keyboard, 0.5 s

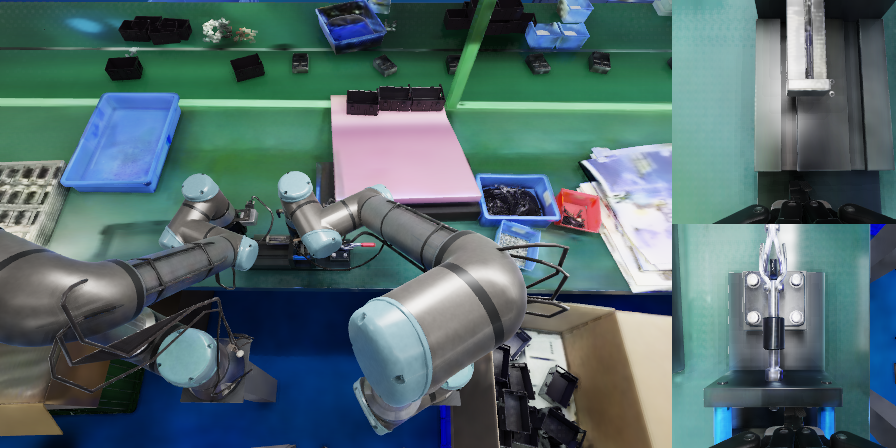R -93 949 453, 0 100 -1, -1 -1 -100, 0. L -286 998 489, 14 99 0, -1 0 -100, 0. Camera 1039, 0 87 49, 100 0 0

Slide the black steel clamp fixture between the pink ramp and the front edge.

R> d2 f6 w1 L> d9 f3 w4
